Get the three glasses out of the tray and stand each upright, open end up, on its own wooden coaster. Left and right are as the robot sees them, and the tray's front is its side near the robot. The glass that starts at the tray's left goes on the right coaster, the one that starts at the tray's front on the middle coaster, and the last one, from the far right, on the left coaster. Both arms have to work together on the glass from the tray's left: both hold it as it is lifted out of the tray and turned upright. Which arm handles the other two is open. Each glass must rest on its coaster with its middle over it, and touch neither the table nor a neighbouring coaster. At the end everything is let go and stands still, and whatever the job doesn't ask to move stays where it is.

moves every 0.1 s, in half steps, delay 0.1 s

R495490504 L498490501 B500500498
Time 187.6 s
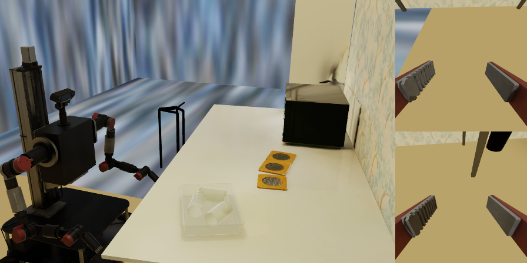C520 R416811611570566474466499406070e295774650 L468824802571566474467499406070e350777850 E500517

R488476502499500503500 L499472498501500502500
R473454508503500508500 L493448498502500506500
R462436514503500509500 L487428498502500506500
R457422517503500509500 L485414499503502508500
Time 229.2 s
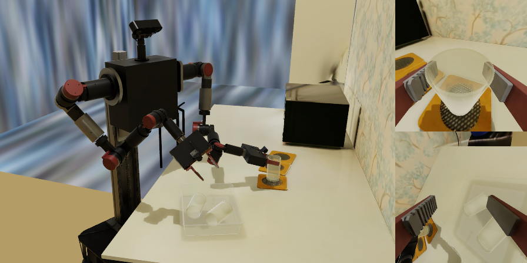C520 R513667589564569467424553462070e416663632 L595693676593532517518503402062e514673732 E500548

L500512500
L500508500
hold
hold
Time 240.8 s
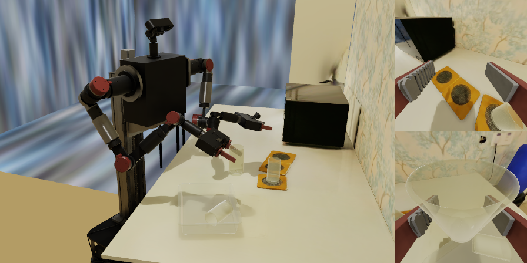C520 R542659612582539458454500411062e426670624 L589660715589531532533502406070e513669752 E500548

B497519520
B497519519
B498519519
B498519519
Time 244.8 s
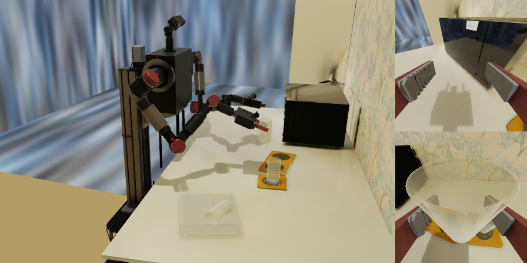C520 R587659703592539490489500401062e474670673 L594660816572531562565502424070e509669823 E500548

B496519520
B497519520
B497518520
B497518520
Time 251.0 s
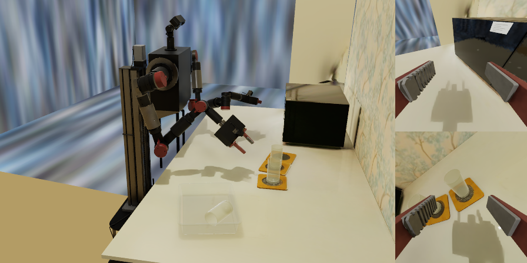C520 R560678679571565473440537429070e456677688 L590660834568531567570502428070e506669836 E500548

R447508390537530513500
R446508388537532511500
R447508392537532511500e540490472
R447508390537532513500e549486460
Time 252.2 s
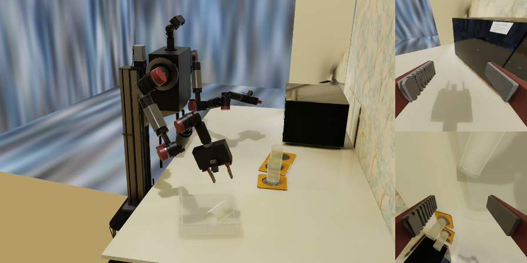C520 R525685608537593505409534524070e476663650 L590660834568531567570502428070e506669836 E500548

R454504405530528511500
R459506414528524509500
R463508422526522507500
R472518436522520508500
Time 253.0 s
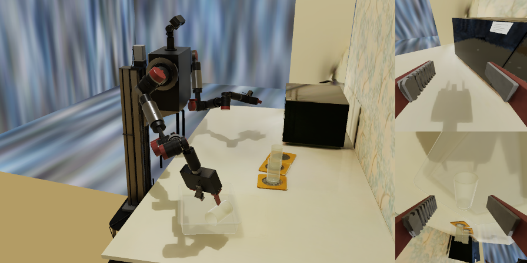C520 R513694580531591527420510559070e473646624 L590660834568531567570502428070e506669836 E500548

R508528509
R505514505
R502504502
hold
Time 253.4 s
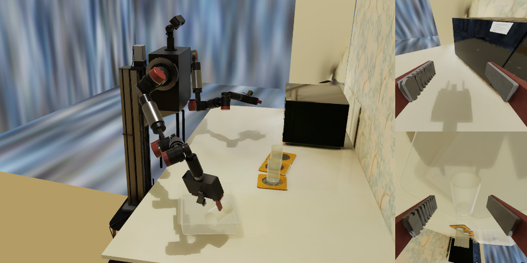C520 R515700582531591527420509559070e473649627 L590660834568531567570502428070e506669836 E500548

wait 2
R499508504
R500516510
R504534520
R509548525502502500500
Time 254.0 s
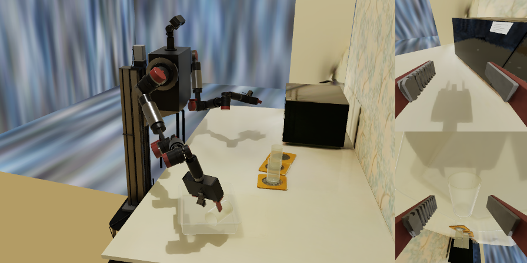C520 R515702583531591527420510559070e473650628 L590660834568531567570502428070e506669836 E500548

R512552522
R515548515
R512538512
R510528510
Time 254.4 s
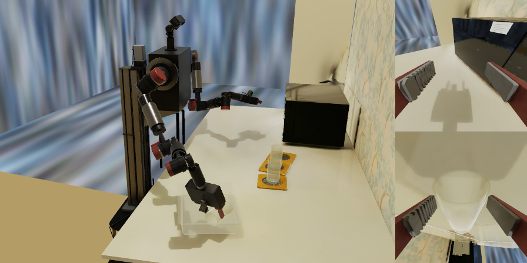C520 R517712587531591527421509560070e473654633 L590660834568531567570502428070e506669836 E500548

R507520507
R505512505
R500506502
hold
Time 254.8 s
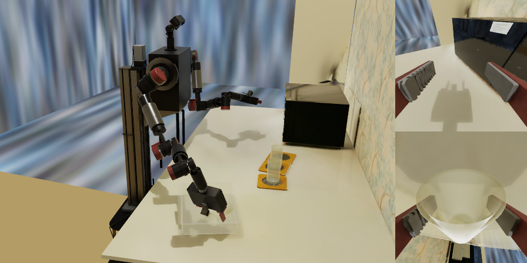C520 R519716588531591527421509560070e473655634 L590660834568531567570502428070e506669836 E500548

hold
hold
hold
R502500500500500500493
R500500500500500500493
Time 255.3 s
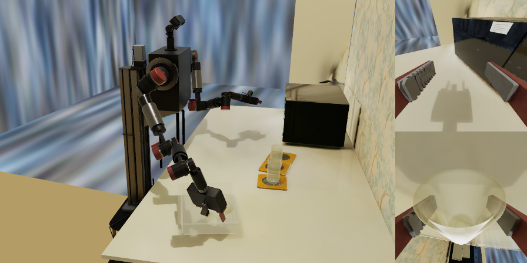C520 R519716588531591527421509560067e473655634 L590660834568531567570502428070e506669836 E500548

R500500500500500500486
R500500500500500500486
R500498500500500500487
R500500500500500500493
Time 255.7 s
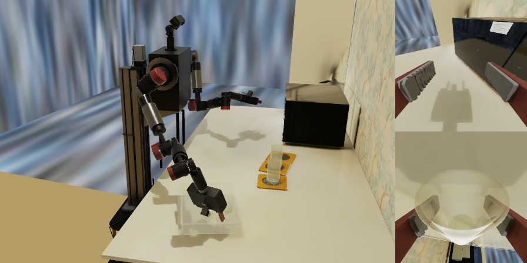C520 R519716588531591527421509560062e473655634 L590660834568531567570502428070e506669836 E500548

R500500500500500500493
R500500500500500500493
hold
hold
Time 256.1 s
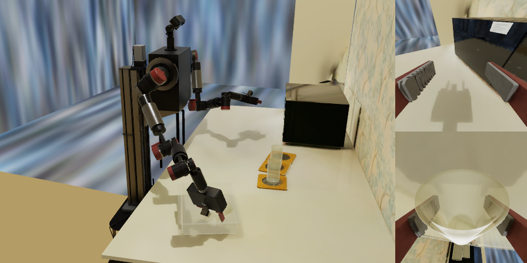C520 R519716588531591527421509560062e473655634 L590660834568531567570502428070e506669836 E500548

hold
R500488500
R500478500
R500452500
R500430500
R505406507496498499490
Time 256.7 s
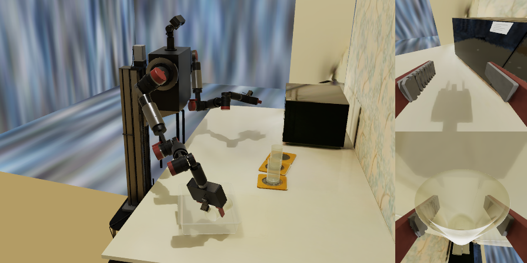C520 R518709589531591528421509560062e474654634 L590660834568531567570502428070e506669836 E500548

R508390519493496497490
R521408545487486494490
R529436566478480490490
R537460591475474488490
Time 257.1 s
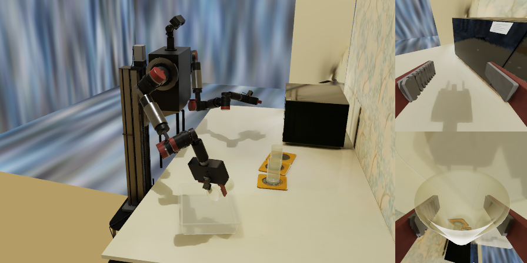C520 R522687597533592521416519552062e479655639 L590660834568531567570502428070e506669836 E500548

R541476600471472487490
R545486610469468486490
R547492617466466484490
R549492619466466484490
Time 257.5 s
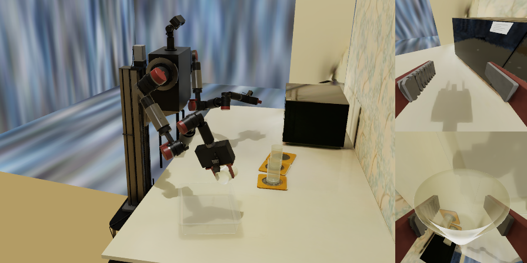C520 R530683616539592509411535529062e480663654 L590660834568531567570502428070e506669836 E500548

R549492619466466484490
R549490619466466484490
R547490621466466484490
R547490619464466484490
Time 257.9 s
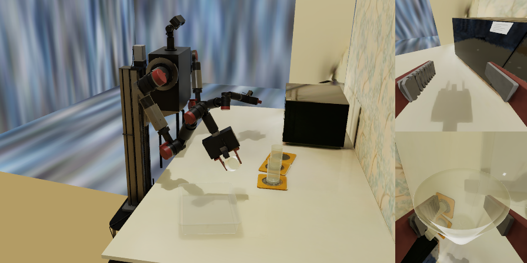C520 R541681641549587497413548495062e474671674 L590660834568531567570502428070e506669836 E500548

R547490619464466484490
R544492616467468486490
R547490619466466484490
R549490619466466484490
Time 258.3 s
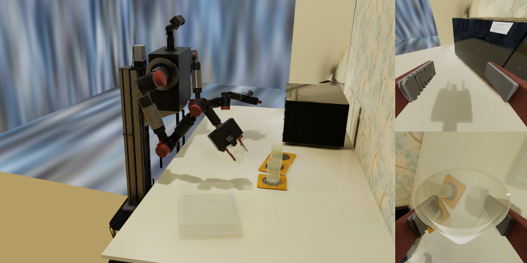C520 R551679666560579489424552460062e464674688 L590660834568531567570502428070e506669836 E500548

R546492615467468486490
R546490613466468484490
R547488619466466484490
R547488619464466484490
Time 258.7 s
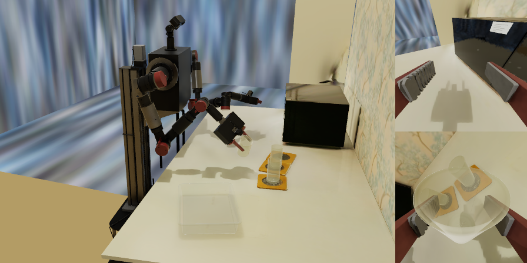C520 R563677695573567487447544428062e458675695 L590660834568531567570502428070e506669836 E500548

R549488617464466484490
R549488617464466484490
R549486617466466482490
R551486619466466482490e528492519
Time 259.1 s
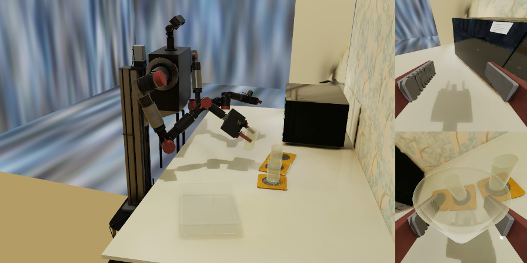C520 R573675720584554491473527408062e462674697 L590660834568531567570502428070e506669836 E500548

R553488616466466484490e537488522
R565498608469470486490
R577512595471474487490
R589520573480482490490
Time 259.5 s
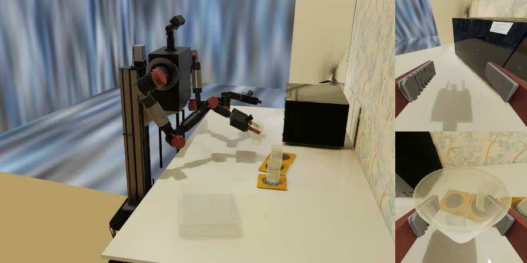C520 R585675741589545499494508401062e470672700 L590660834568531567570502428070e506669836 E500548

R593536550489488494490
R595538531493492495490
R590544515
R583540511
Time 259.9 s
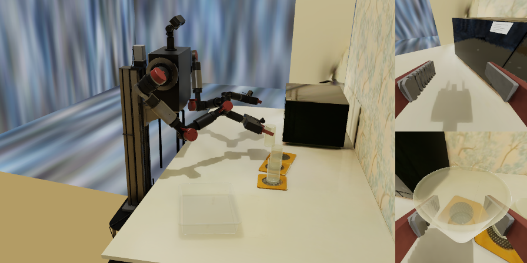C520 R604683751591541502503500400062e484665702 L590660834568531567570502428070e506669836 E500548

R575532510
R556528506
R544514506
R529508505
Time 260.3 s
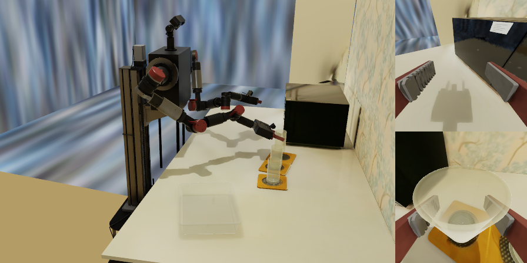C520 R618691752591541502503500400062e494657706 L590660834568531567570502428070e506669836 E500548

R519504505
R509500502
hold
hold
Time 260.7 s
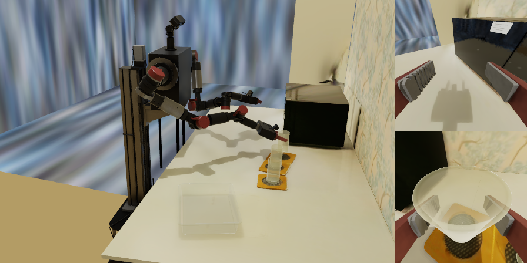C520 R622692752591541502503500400062e497654707 L590660834568531567570502428070e506669836 E500548

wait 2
R499510496
R500518492
R500524492
R500528492
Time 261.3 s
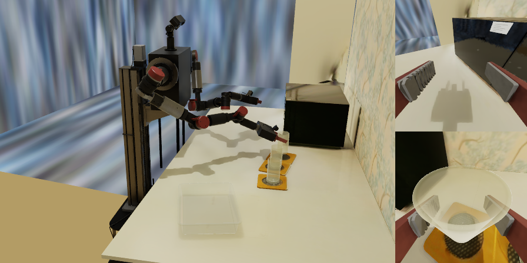C520 R622694752591541503503501400062e497654707 L590660834568531567570502428070e506669836 E500548

R501524494
R500518498
R500510500
R500504500
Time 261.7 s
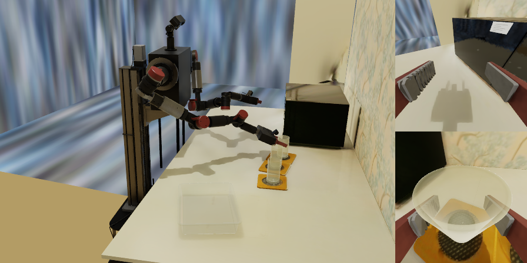C520 R622699750591541502502500400062e497654707 L590660834568531567570502428070e506669836 E500548

hold
hold
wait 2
R500500500500500500514
R500500500500500500509
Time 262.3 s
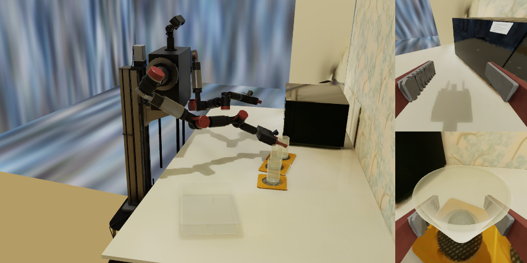C520 R622699750591541502503500400063e497654707 L590660834568531567570502428070e506669836 E500548

R500500500500500500505
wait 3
R502500498
R501500496
R497498496
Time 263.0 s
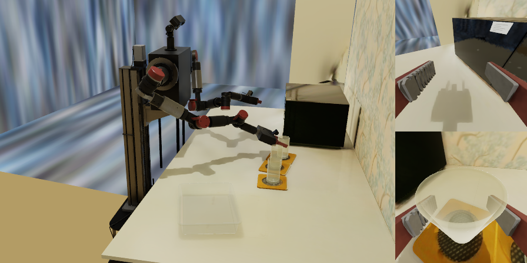C520 R622699750591541503503500400070e497654707 L590660834568531567570502428070e506669836 E500548

R493496497
R487490498
R484484499
R473476497
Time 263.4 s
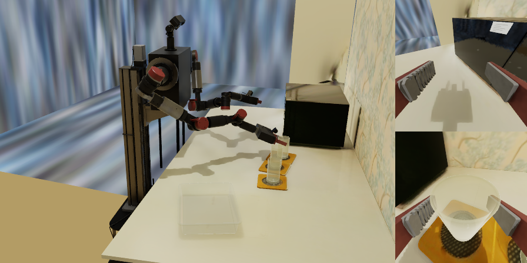C520 R620696751592540503504500400070e495656706 L590660834568531567570502428070e506669836 E500548

R465468496
R453450497
R447430500
R451418497
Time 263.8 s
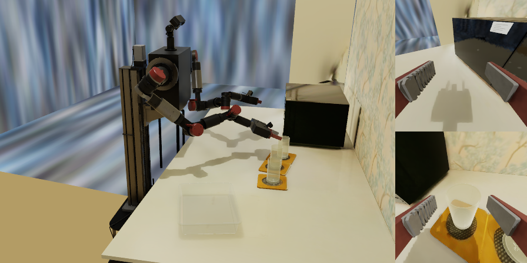C520 R612686751592540503504500400070e489662703 L590660834568531567570502428070e506669836 E500548

R459404498
R469410500
R480426500
R487452498
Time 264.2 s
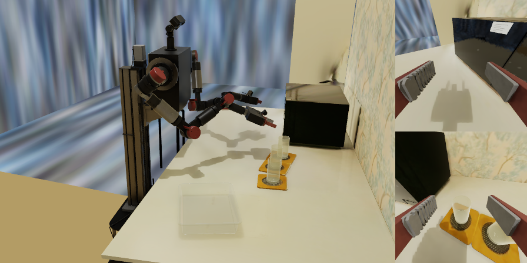C520 R603667750591541503503499400070e487663703 L590660834568531567570502428070e506669836 E500548

R492468501
R498486498
hold
hold
